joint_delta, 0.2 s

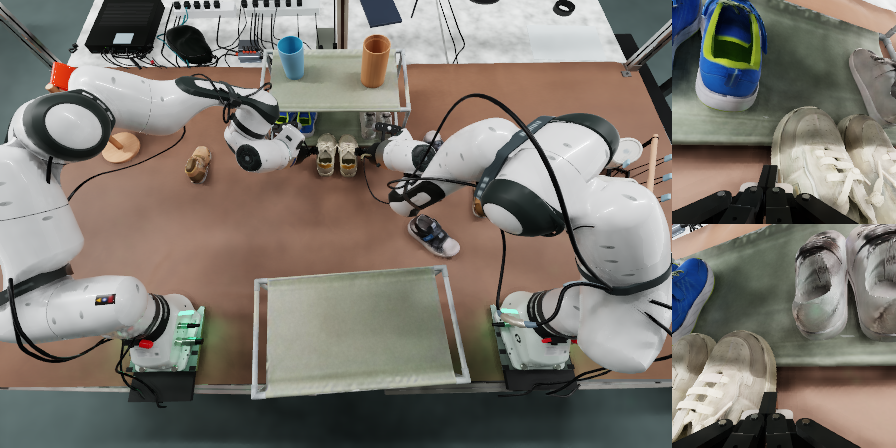R joints 53 45 -15 -117 -7 205 55, 564 -64 32, 57 39 -73, 13 -91 -38, 0. L joints 7 50 -40 -108 135 161 -141, 570 111 36, 57 -39 -72, -15 -91 38, 0. Camera -50 18 932, 35 1 -94, -1 -100 -1

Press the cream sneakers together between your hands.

R517514490518518493503500 L475514511529465503522499
